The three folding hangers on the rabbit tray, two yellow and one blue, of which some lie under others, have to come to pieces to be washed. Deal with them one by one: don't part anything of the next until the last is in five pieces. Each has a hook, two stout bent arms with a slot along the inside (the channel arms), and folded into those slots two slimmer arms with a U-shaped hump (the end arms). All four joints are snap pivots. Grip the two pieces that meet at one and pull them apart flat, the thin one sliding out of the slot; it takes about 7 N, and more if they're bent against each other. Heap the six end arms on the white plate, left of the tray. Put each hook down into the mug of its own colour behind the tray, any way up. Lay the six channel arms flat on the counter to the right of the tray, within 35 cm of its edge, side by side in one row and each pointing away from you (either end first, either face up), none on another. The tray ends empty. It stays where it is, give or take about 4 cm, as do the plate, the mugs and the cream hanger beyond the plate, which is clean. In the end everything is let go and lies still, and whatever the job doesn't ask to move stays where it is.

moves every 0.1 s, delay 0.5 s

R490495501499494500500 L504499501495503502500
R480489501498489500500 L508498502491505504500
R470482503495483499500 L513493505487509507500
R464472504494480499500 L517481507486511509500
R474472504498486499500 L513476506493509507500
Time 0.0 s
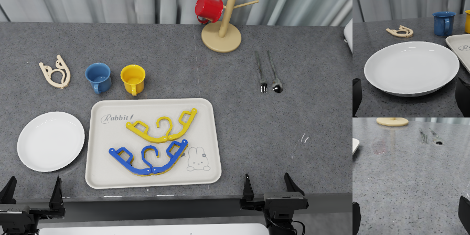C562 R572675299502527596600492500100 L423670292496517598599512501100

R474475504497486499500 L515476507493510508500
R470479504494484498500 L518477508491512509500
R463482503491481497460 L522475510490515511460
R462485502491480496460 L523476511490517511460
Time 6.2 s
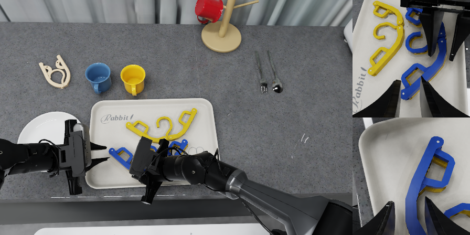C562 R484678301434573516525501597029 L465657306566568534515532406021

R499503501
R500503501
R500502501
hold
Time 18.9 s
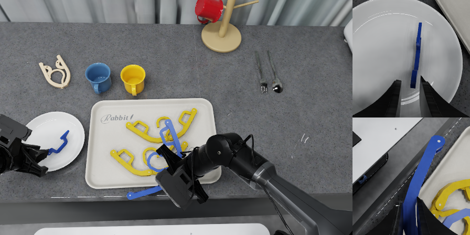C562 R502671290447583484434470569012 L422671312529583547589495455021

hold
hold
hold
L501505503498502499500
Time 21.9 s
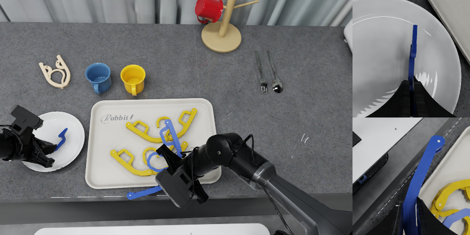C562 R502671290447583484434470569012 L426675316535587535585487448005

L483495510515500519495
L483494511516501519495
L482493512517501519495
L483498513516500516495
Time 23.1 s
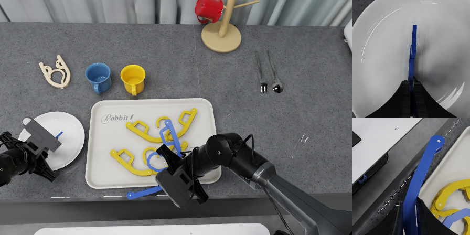C562 R502671290447583484434470569012 L420678316500583556576536446005

L492500509505500504495
L493500508504500504495
L493500507503500504495
L492500506503499504495
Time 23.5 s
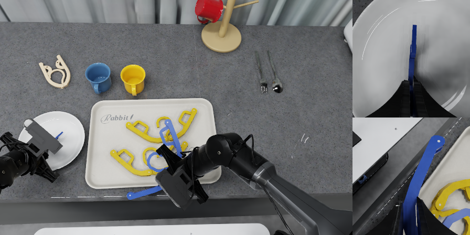C562 R502671290447583484434470569012 L420679316499582558575539446005

L492500506503499504495
L493500505502499504495
L494500503501500503495
L497499502
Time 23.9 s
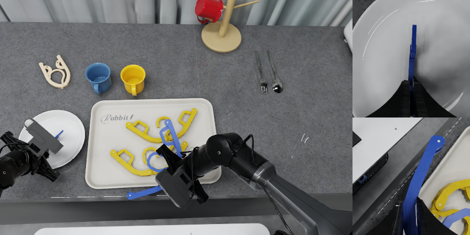C562 R502671290447583484434470569012 L420679317499580560574540447005

hold
hold
L499500500500500501516
L499499500500500501516
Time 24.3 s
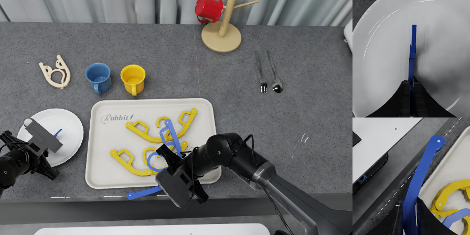C562 R502671290447583484434470569012 L418679319497579561574543448005

L500499501501500500511
L501496502
L501496502
L500496502
L500496501
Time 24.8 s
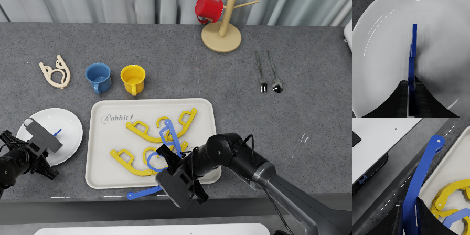C562 R502671290447583484434470569012 L418680318496579561573544448014

L499496501
L502486497506500501500
L504476493510501501500
L516471490510508501500
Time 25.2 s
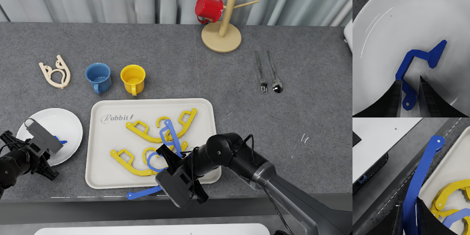C562 R502671290447583484434470569012 L418680318496580560573544447020

L528471488508514502500
L539480488503520501500
L544486490499522501500
L532492495499516501500
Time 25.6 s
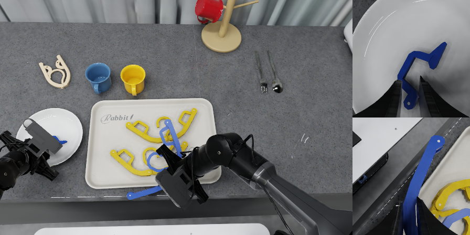C562 R502671290447583484434470569012 L418678318496577563573546449020

L532492495498517500540
L536491495497519500540
L543489493497523500533
L546490493496524499513
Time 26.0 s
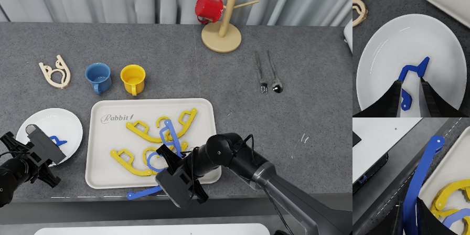C562 R502671290447583484434470569012 L427670314505572570564551443020

L546492492495524499500
L546493492494525499500
L546493491494525499500
L546493490494525499500
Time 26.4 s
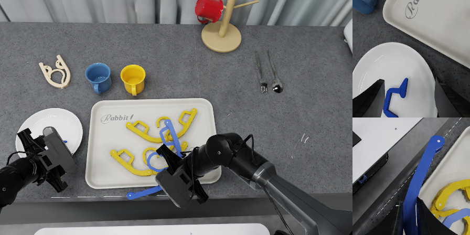C562 R502671290447583484434470569012 L438667313518573566550551430058

L547492489494525498500
L547492488494525498500
L547492487494525498500
L547492486494525497500
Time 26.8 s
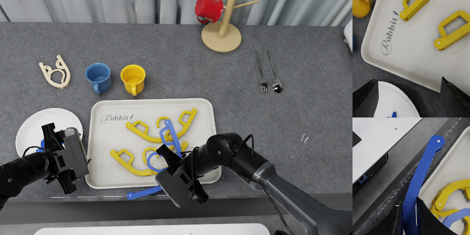C562 R502671290447583484434470569012 L451663311534575557530549418066

L547492485493526497500
L546491484493526496500
L533493486494519496500
L530495485494516496500
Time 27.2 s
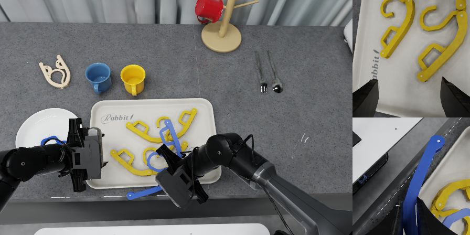C562 R502671290447583484434470569012 L465661310547577543507546411066

L530496485494516497500
L529496485494515497500
L525499485493513497500
L521501484493511497500
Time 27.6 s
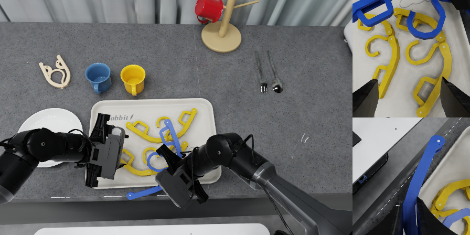C562 R502671290447583484434470569012 L478659309557577527484543411066

L519501484493509498500
L516499485493508498500
L514499485493507498500
L513500485493507498500
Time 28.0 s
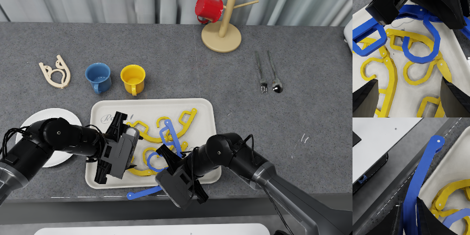C562 R502671290447583484434470569012 L485659308560578518473541413066

L513500485493506498500
L512499485494506498500
L510497485494505497500
L508495485495505497500
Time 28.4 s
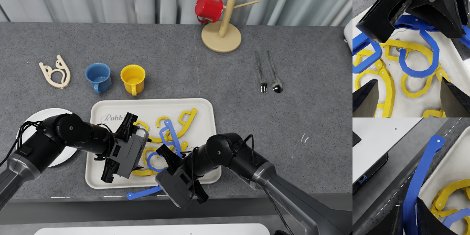C562 R502671290447583484434470569012 L489661308561578512467539414066

L507493486495504497500
L506493486495504497500
L506493486495504497500
L505493486495504497500
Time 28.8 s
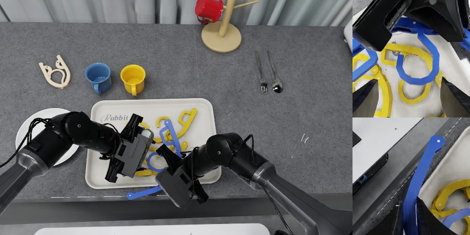C562 R502671290447583484434470569012 L491663308560579508464536414066

L504494487496503497500
L503496491498502498500
L502497495
L500498497
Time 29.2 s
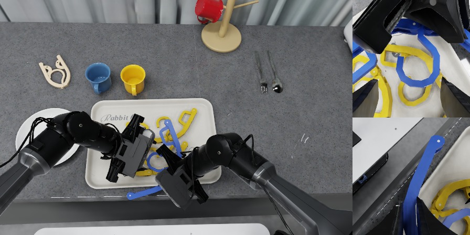C562 R502671290447583484434470569012 L492663308561579508464536414066

L499499498
hold
hold
hold
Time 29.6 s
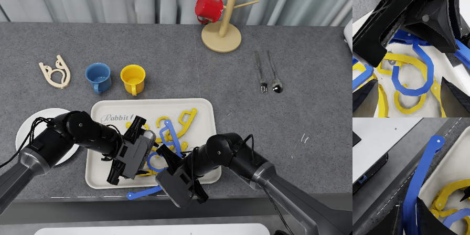C562 R502671290447583484434470569012 L493662305563578504463534414066

hold
hold
hold
hold
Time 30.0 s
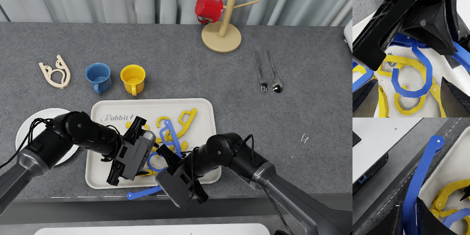C562 R502671290447583484434470569012 L494661304563577504462535414066

L504504500498501501500
L508508499496503501500
L510510499496504501500
L510510499496504501500
L510509499496504500500
L510508499496504500500
L507505499497503500500
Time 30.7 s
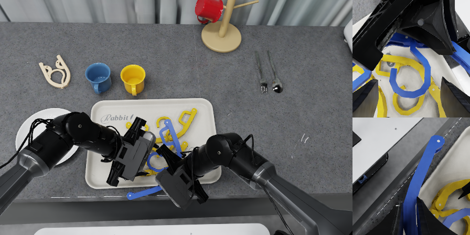C562 R502671290447583484434470569012 L494662304563578503462534414066

L505502499
L503500499
L502499498
L502499498500501500460
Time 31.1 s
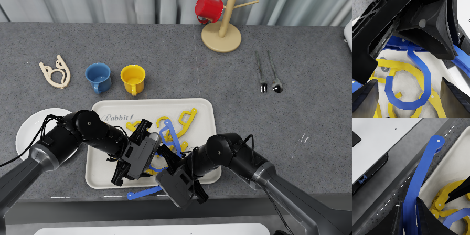C562 R502671290447583484434470569012 L496666304562578497459529414066

L502499499500501500460
L502500499500501500460
L501500499500501500460
L501499499500501500460
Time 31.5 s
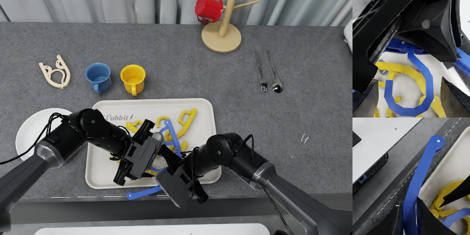C562 R502671290447583484434470569012 L497667304562578495458528414066

L501500499500501500460
R503503495498500499490 L499499504501499500490
R506507491496499497490 L496498509503498500490
R509509487494499496490 L495498513504497501490
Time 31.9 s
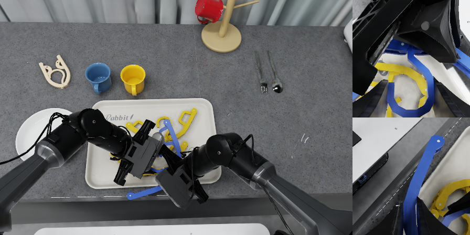C562 R502671290447583485434471569012 L497667304562578495457528414046

R511511484492498494490 L493498516505496501490
R511511484492498494490 L494497515505496500490
R513512482491498494490 L492497517505495500490
R515513480490498493490 L490497519506495501490
R516514478489498492490 L489496521507494501490
R516514477489497492490 L490496521506494501490
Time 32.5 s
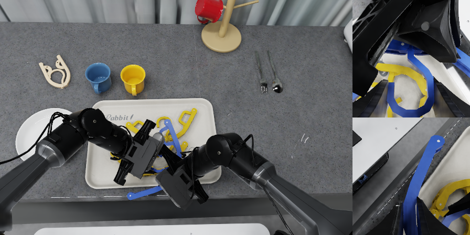C562 R502672290447583484434471569012 L498667304562578495456528415046

R517515477489497492490 L489496524507493500490
R514512480491498493490 L489496522507494500490
R511509486493499495490 L491497517506495500490
R509508488494500496490 L492497514505496500490
R508506490495500496490 L493497512504496500490
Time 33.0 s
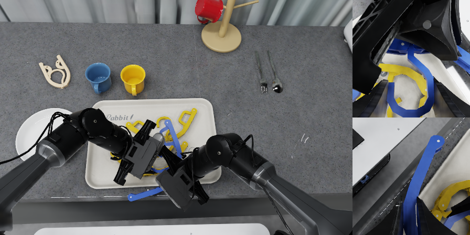C562 R503672289449584482433473569012 L497667304561579495456529415046

R507505491496500497490 L494497510504497500490
R506504492496500497490 L494497508504497500490
R506504492496499498490 L495498508503497500490
R505503493496499498490 L495498508503497500490
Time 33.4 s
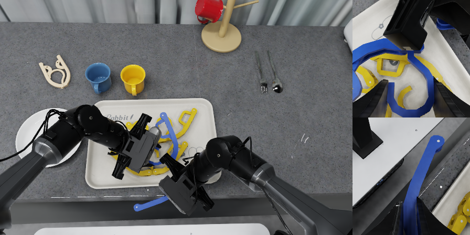C562 R506675284453585476430481569012 L495666309562579501460532414046

R505503493497499498490 L494498508503498500490
R504503494497500498490 L495498506503498500490
R503502497 L497499503
R502501498 L498501501
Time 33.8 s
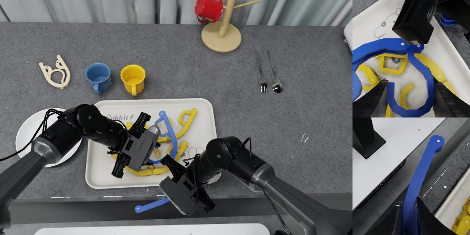C562 R507676284454585475430483569012 L495666309562579502461533414046

L499502500
hold
hold
hold
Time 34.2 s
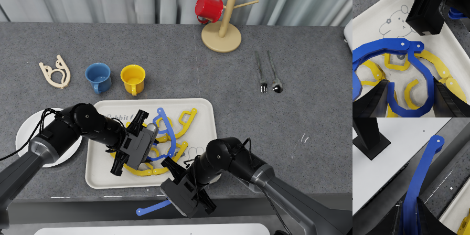C562 R508676282455585472429485569012 L494665311562578505462535414046

R508497501500505500490 L498501499498496499490
R515494502499511501490 L496502498495492498490
R520489502499517502490 L494502497493486497490
R521485502500521502490 L494501496491482495490
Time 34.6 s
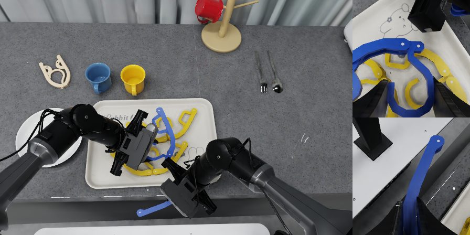C562 R508677282456585472429486569012 L494665311562578505463535414046

R518484503500523503490 L495500495490479494490
R517485505499525504490 L495500495489479493490
R516488510499525504490 L494499495489478493490
R515489514500525505490 L492499496489479493490
R516491521500525505490 L491499497489479494490
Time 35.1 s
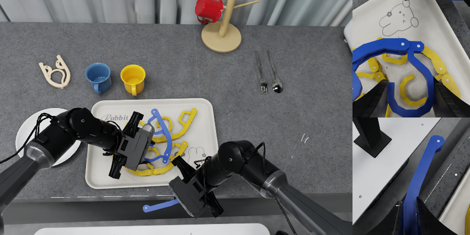C562 R513675282452585477439487578012 L492667310562578508471532410046

R518493527500525505490 L490500497489479494490
R521495533501525505490 L494501496489479494490
R524497537501525505490 L497503495489479494490
R517498529501518504490 L500503497492485495490
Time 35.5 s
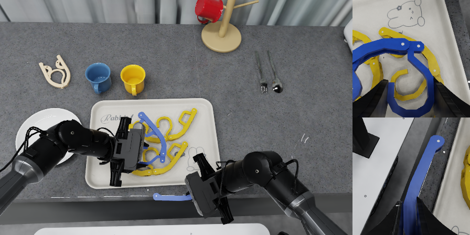C562 R520670284446584491462485591012 L489667308564576515494524403046

R519499529501516503490 L502504496493487496490
R523501531501516502490 L504504495493487496490
R520501528501514502490 L504504495494489497490
R523502528501513502490 L503503497495490497490
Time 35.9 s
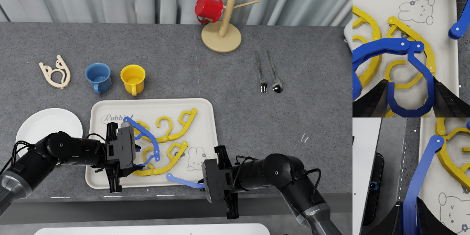C562 R528669291442582506489485598012 L485667306564574522518514403046

R528503531500515503490 L501503499495491498490
R524502527500513503490 L501503500496493498490
R526501526501513503490 L500503500497494498490
R530500527501515503490 L500503500497494499490
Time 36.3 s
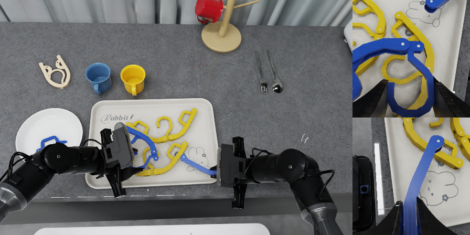C562 R535669299443581517509486599012 L485667305563573527533506406046

R526499524501513503490 L501502500497495499490
R529499523501515503490 L502502501498497500490
R534498523501517503490 L501503502
R530498520502515502490 L501504502
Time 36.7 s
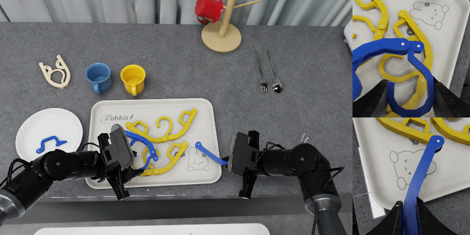C562 R544670306445580524524487596012 L485668304563572530542501409046

R532497519502515502490 L501503503
R536497520502517503490 L501503503
R532497519501515503490 L501503502
R535496518501516503490 L501503502
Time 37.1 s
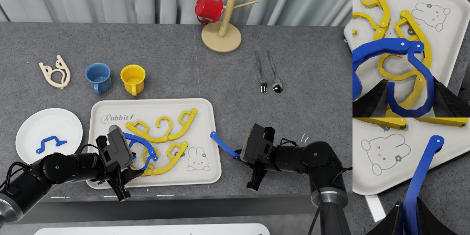C562 R553671312448579532540489591012 L485668303563572531546498411046

R539496518501517503490 L501502502
R534496516501515503490
R535496515501516503490
R539495515501519503490
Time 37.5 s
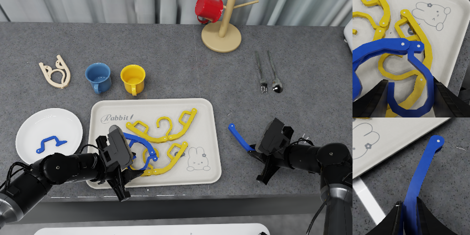C562 R564671316453579540556491582012 L485668303562572531546499411046

R535495514501517502490
R538496513502517502490
R542497512502519502490
R537497511502516501490
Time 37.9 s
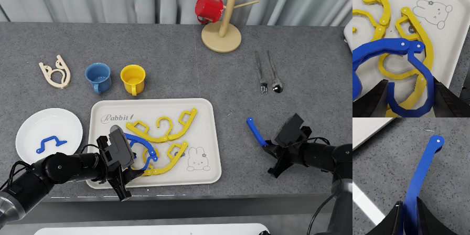C562 R574671319458578547569493573012 L485669303562573531546499411046

R540497511502517501490
R543497510502518502490
R538497509502516501490
R538502508502515501490
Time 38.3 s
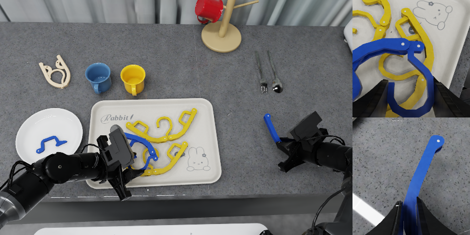C562 R585671322465578552580496559012 L485669303562572531546499411046

R537506508503514501490
R534507508503513500490
R526510507503509499490
R519511506503506498490
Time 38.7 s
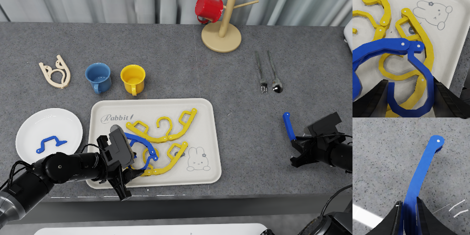C562 R597671323473578557589499545012 L485669303562572531546499411046

R514512504503504498490
R510509503502503498490
R508507503502502498490
R506506503502502498490
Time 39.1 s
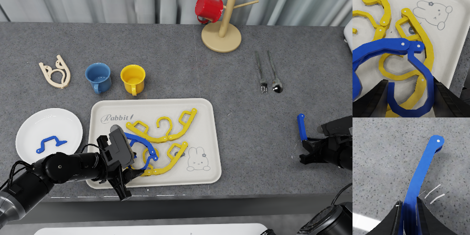C562 R606675324478577560595502532012 L485669303562572531546499411046

R506506503502501498490
R505504503
R505504503
R505504503
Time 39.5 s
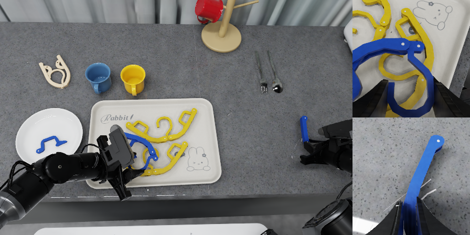C562 R609679325480577561596502529012 L485669303562572531546499411046

R504505503
R504503502
R504500502
R504500502
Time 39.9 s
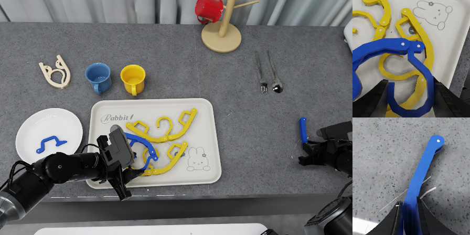C562 R609682325481577561596502528012 L485669303562572531546499411046

R503500502
R503499502
R503499501
R502499501
